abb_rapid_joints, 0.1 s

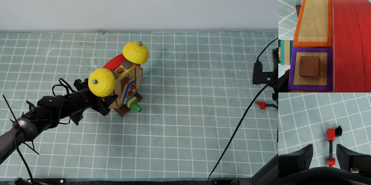R joints -17 112 -77 -28 64 -77, 322 -490 74, -16 -39 -91, -96 28 5, 45. L joints -22 81 -36 -90 18 -76, 309 105 132, 53 -55 -64, 71 70 -1, 61. Camera -7 -3 852, 40 0 -92, 1 -100 0
T_ROB_R: MoveAbsJ [-17.1,112.3,-76.9,-27.8,64.1,-77.0], vmax, fine, tool0;
T_ROB_R: g_MoveTo 45.1;
T_ROB_L: MoveAbsJ [-21.6,81.2,-35.9,-89.7,18.2,-76.3], vmax, fine, tool0;
T_ROB_L: g_MoveTo 60.7;

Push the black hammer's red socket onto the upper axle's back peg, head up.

T_ROB_R: MoveAbsJ [-19.1,114.8,-77.1,-29.2,66.2,-78.2], vmax, fine, tool0;
T_ROB_R: g_MoveTo 45.8;
T_ROB_L: g_MoveTo 20.0;
